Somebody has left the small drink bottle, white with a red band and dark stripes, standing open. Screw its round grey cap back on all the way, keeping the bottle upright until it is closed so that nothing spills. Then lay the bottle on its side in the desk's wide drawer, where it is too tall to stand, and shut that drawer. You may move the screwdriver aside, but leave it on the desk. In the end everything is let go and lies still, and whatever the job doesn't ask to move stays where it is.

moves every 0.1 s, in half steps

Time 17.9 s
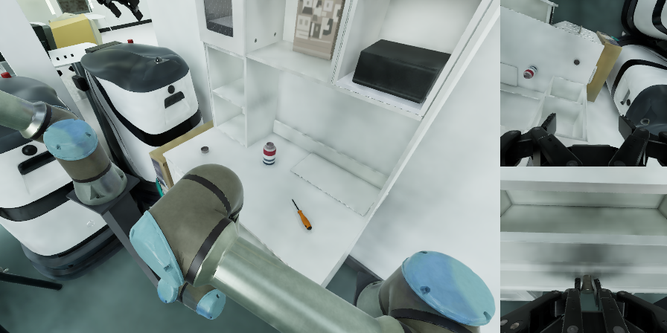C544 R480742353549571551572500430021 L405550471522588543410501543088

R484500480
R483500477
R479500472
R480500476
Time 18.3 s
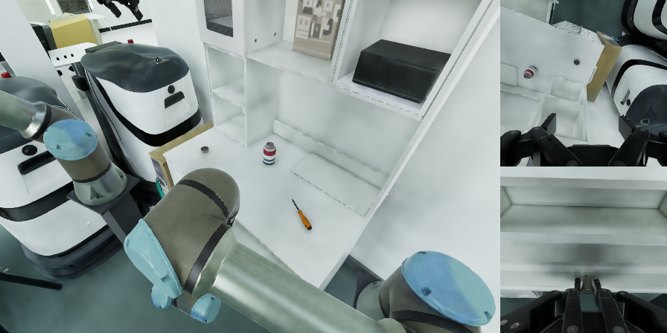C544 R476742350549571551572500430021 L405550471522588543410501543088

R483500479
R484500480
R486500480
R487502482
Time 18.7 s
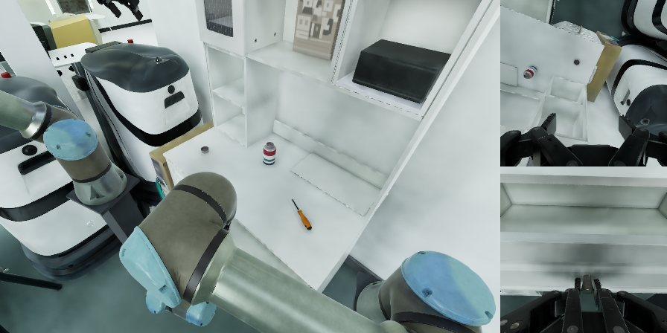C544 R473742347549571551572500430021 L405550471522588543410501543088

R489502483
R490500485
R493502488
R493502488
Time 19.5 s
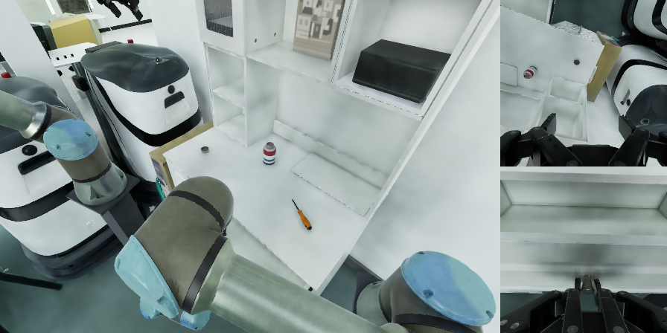C544 R470742344549571551572500430021 L405550471522588543410501543088

R496502489
R496502489
R496502491
R496502491
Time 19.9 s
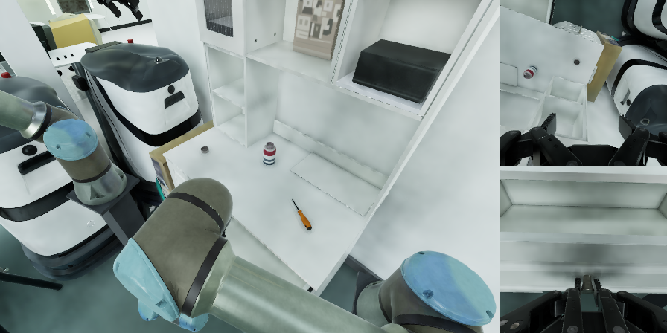C544 R469742343549571551572500430021 L405550471522588543410501543088

R496502491
R496502491
R496502491
R496502491
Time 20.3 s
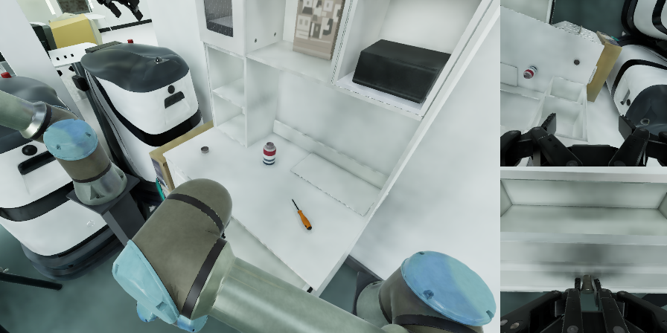C544 R469742342549570551572500430021 L405550471522588543410501543088

R496502491
R496502491
R496502491
R496502491
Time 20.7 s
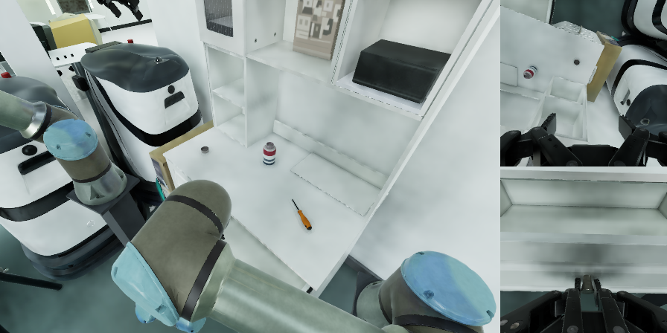C544 R468742341549570551572500430021 L405550471522588543410501543088

R497502493
R500502494
R500502494
R500502496
R500502496
R500502496
R500502496
R500502496
R500502496
R500502496
R500502496
R500502496
R500502496
R500502496
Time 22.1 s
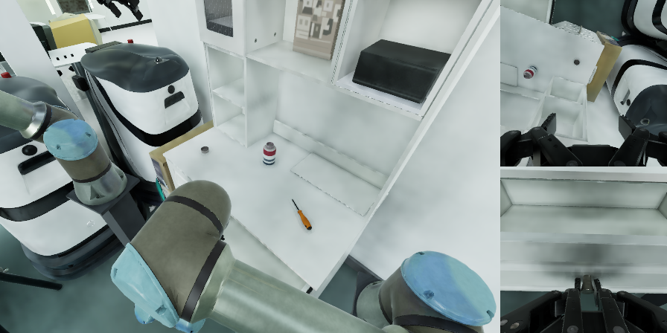C544 R468742341549570551572500430021 L405550471522588543410501543088

R500502496498502501524
R500502496498502501524
R500502496500500500524
R499498498500500500514
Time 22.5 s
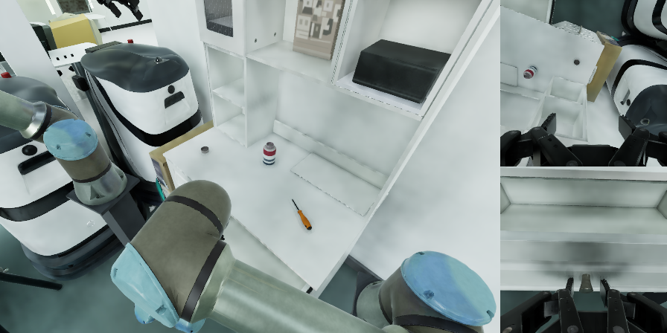C544 R468742340549571551572500430043 L405550471522588543410501543088

hold
hold
hold
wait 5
R494492496
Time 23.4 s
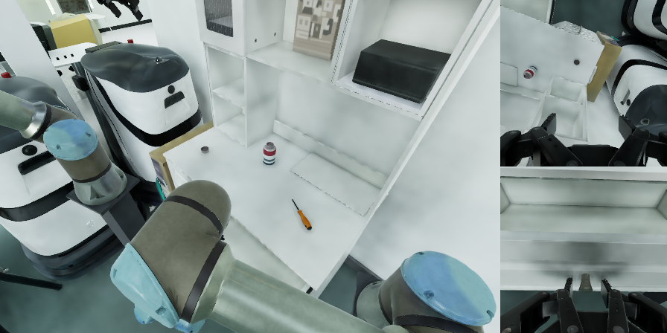C544 R468742340549571550571500430045 L405550471522588543410501543088

R490482491
R485474484
R485474482
R489482487
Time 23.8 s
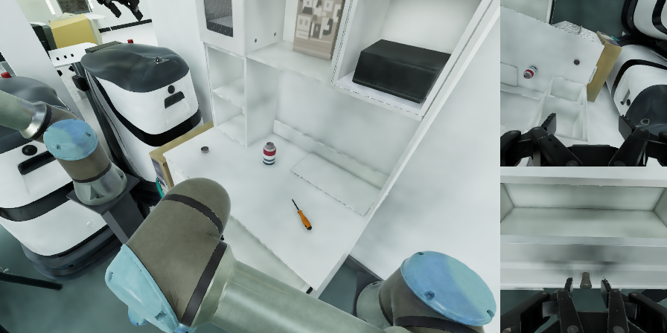C544 R465738338549571550571500430045 L405550471522588543410501543088

R495480491500500500540
R497476493500500500540
R495468493500500500540
R495470493500500500530
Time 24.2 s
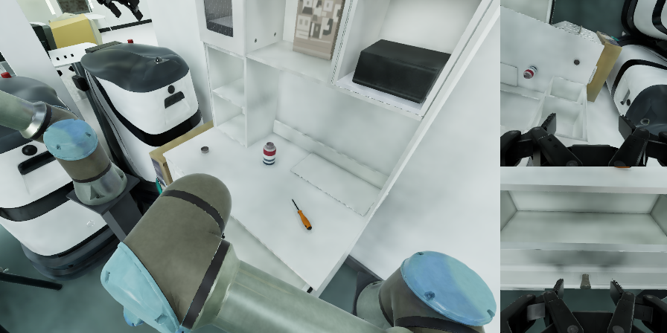C544 R464733337549571550571500430076 L405550471522588543410501543088

R495470493500500500518
R497480493500498500507
R499490496
hold
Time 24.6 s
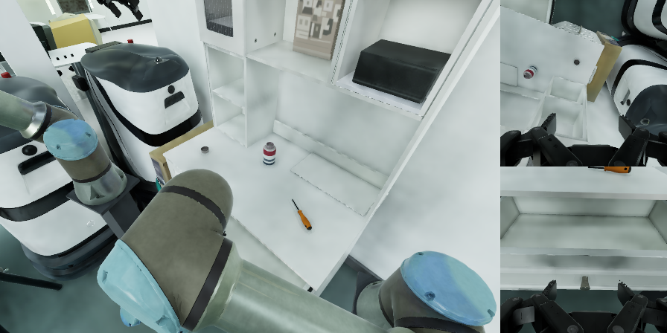C544 R464730336549571551572500430088 L405550471522588543410501543088

hold
hold
R486476492498512511500
R462430480494532534500
R452410475491540544500
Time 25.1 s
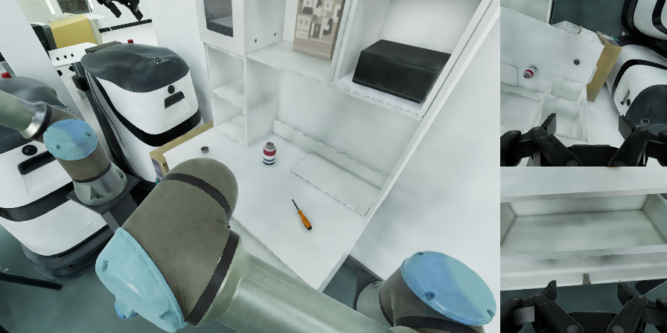C544 R460723334545578544563507422088 L405550471522588543410501543088

R468440484494526528500
R492484495497508508500
hold
hold
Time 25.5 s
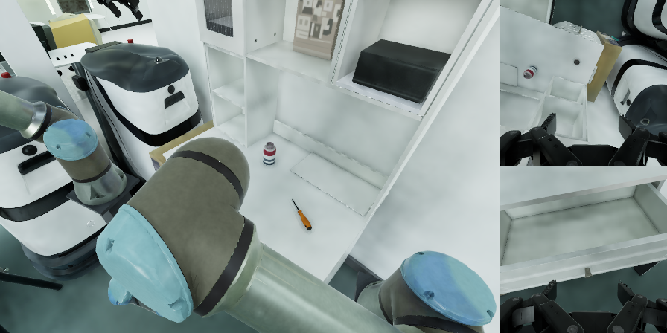C544 R457718333542582539556510418088 L405550471522588543410501543088

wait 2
R503500503
R510492515496506501500
R521478533490512502500
R532462550484520504500
R544450565480526503500
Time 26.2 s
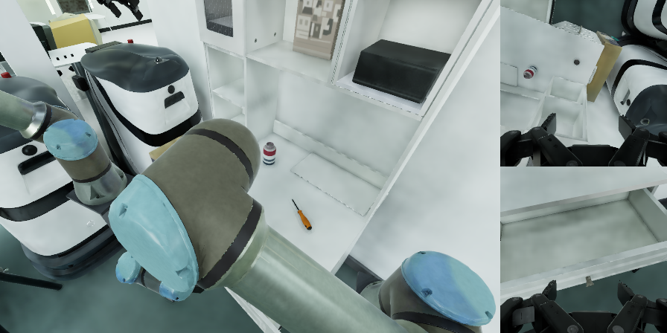C544 R462714340544585529549505413088 L405550471522588543410501543088

R558440574477532507500
R570428583474536510500
R583418584471540513500
R594408584470546516500
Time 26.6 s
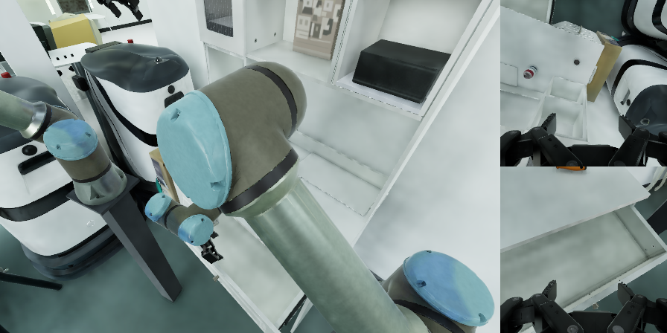C544 R476700354542590503527491404088 L405550471522588543410501543088

R603398580467550521500
R610390576469554527500
R615384567472556532500
R618382558475558535500
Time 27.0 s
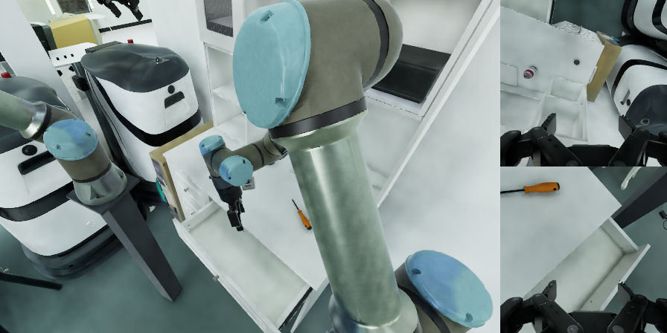C544 R496681367522594473496474404088 L405550471522588543410501543088

R617378548476560539500
R614376540482560543500
R609374533487562545500
R603374529494562545500
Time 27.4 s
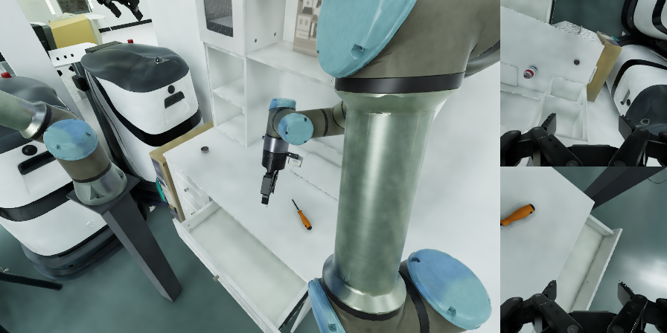C544 R517658375483591462469458415088 L405550471522588543410501543088

R596378528498562546500
R591382525504562544500
R586388525507560542500
R581394523513560540500
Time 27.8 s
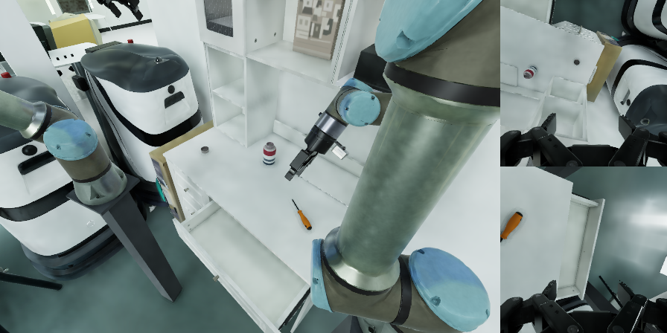C544 R534636379446581478451448430088 L405550471522588543410501543088

R576402525516556537500
R571412524518554532500
R567420524519550527500
R564430521519546523500
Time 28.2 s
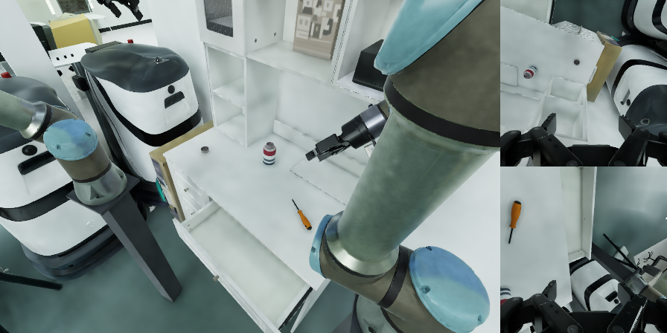C544 R547621384428569509440445442088 L405550471522588543410501543088

R557438519518540519500
R551450517516534515500
R542460514515528511500
R531472509512520508500
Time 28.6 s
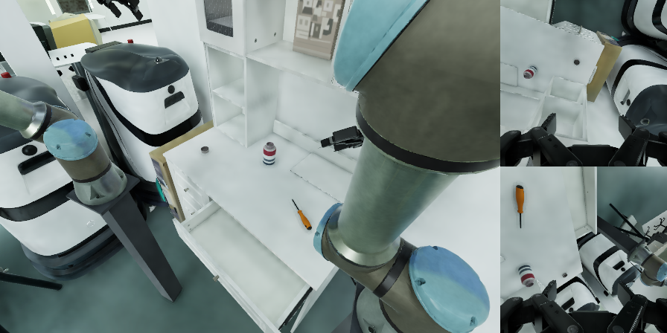C544 R556612387426560531434444450088 L405550471522588543410501543088

R517484506506512504500
R507494502
hold
hold
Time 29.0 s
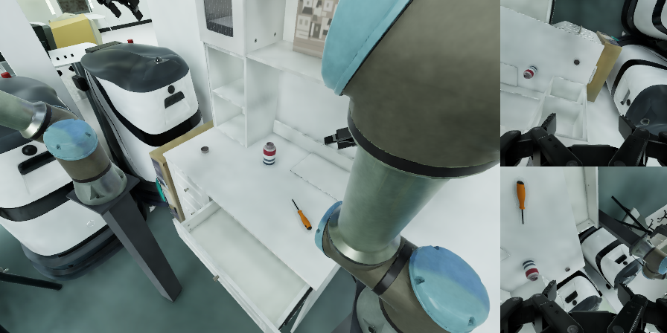C544 R558610387427559535433444451088 L405550471522588543410501543088

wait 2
L504504505
L517514517499502503500
L538532537495504504500
L557554555492506507500
L573574573490508508500
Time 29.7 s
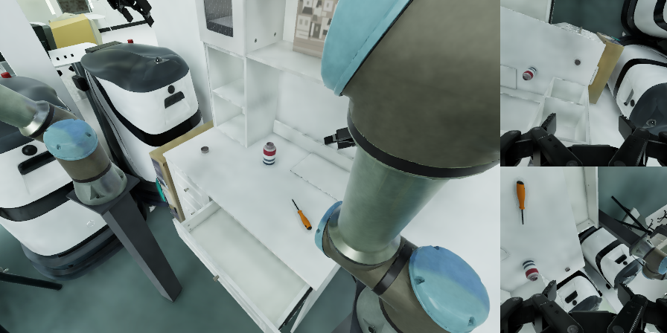C544 R558610387427559535433444451088 L412557478520590540411500546088

L583598584489508511500
L591624592488510513500
L591650594486510514500
L590674590486512514500
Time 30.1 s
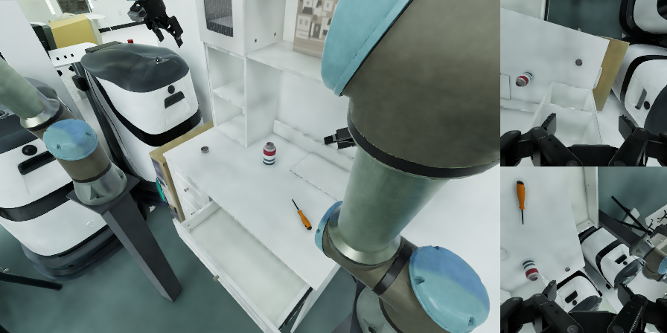C544 R558610387427559535433444451088 L429580495515594532414497551088

L581698585483514513500
L573718575483514513500
L558734563482514513500
L546742547482512513500
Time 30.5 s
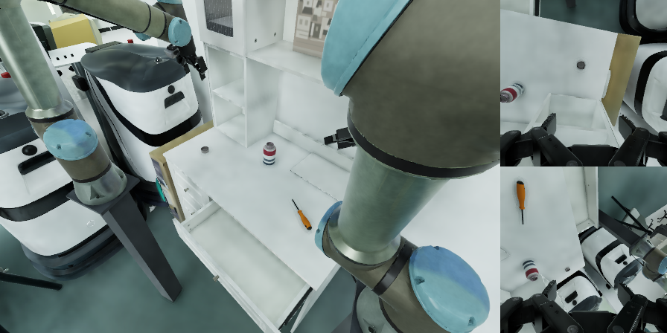C544 R558610387427559535433444451088 L442620508510597520419496559088

L528746530481512512500
L514742514483512511500
L499734498485512510500
L488718485484512508500
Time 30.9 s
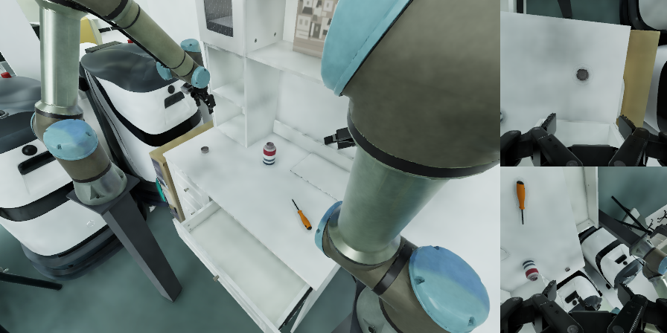C544 R558610387427559535433444451088 L444664511504600509424497565088

L480694476486510508500
L476666471487508505500
L478634470491506505500
L479600474493504503500
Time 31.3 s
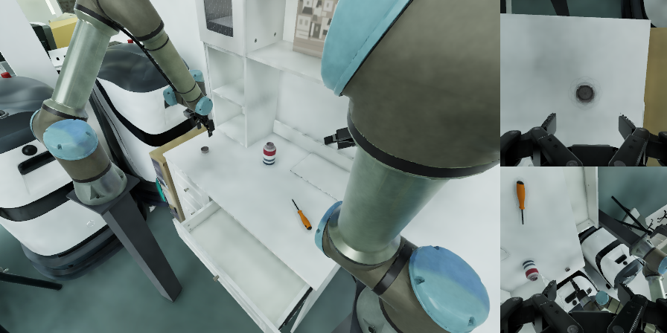C544 R558610387427558535433444451088 L441691507501600502427499569088

L487562482494504502500
L493528492
L499508496
hold
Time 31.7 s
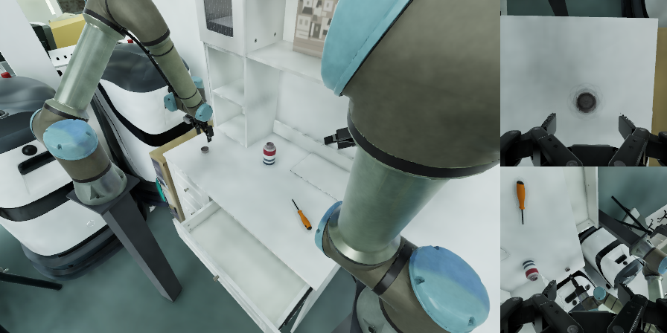C544 R558610387427558535433444451088 L439698504500600500429500570088

hold
hold
L499514498500500500482
L497526497500500500482
L494534496500500500482
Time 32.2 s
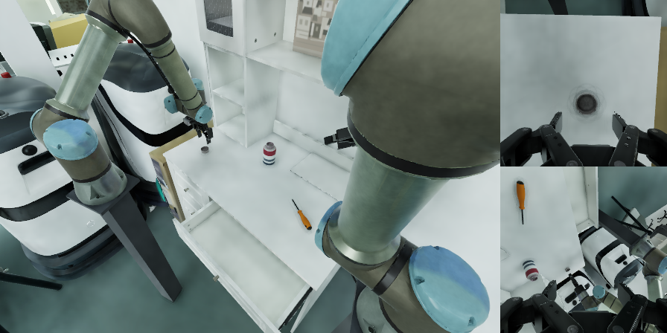C544 R558610387427558535433444451088 L439701504500600500429500570071

L497522499
L497520499
L498522501
L497526499
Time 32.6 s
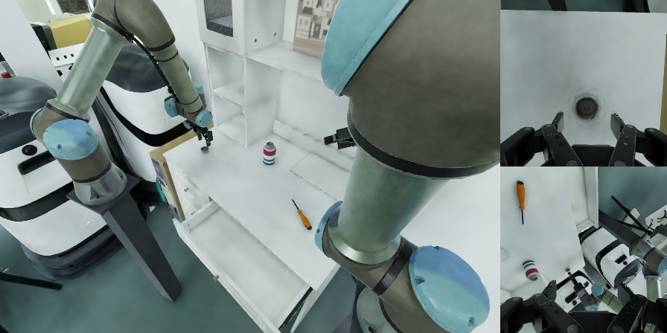C544 R558610387427558535433444451088 L438705504500600500429500570069

L498524501
L497522499
L498520501
L497518499
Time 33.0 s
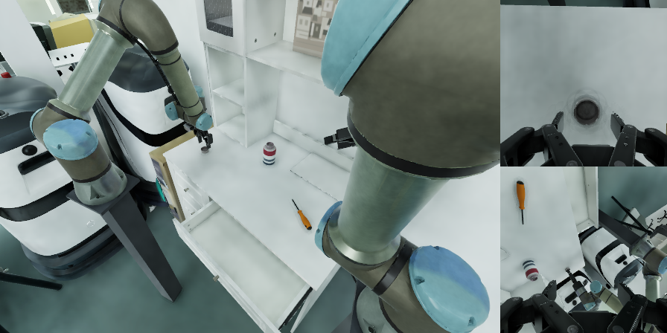C544 R558610387427558535433444451088 L438709504500600500429500570069

L500516500
L500514500
L500512500
L500512500
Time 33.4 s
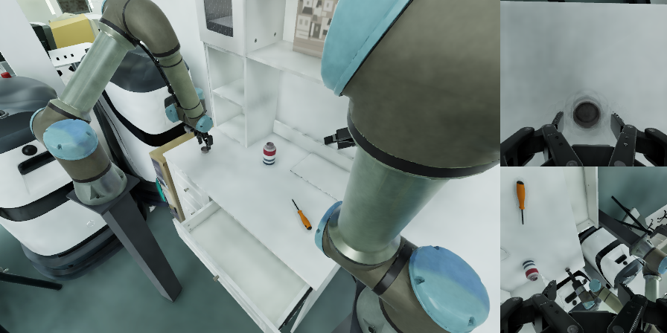C544 R558610387427558535433444451088 L438712503500600500429500570069

L500512500
L500510500
L500508500
L500508500
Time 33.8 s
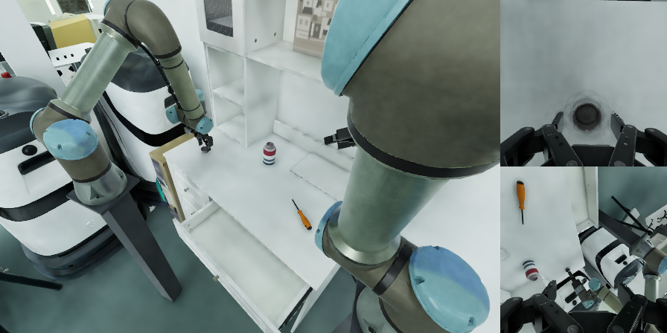C544 R558610387427558535433444451088 L438713503500600500429500570069

L500508500
L500508500
L501506502
L501506502
